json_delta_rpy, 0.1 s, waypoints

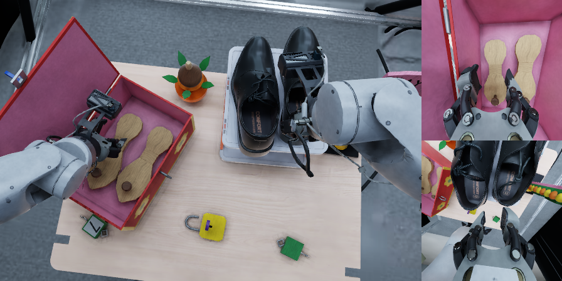R 432 -144 306, 19 12 -98, 26 -96 -7, 35. L 418 269 116, 50 -10 -86, -36 -93 -10, 53. Camera 230 0 943, 24 3 -97, 12 -99 0

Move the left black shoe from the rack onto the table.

{"right": {"position": {"x": 12.3, "y": 38.8, "z": 8.2}, "rotation": {"roll": -2.3, "pitch": 4.7, "yaw": -0.9}, "grip": 0.28}, "left": {"position": {"x": -0.3, "y": 0.6, "z": 0.1}, "rotation": {"roll": -0.8, "pitch": 0.4, "yaw": -0.2}}}
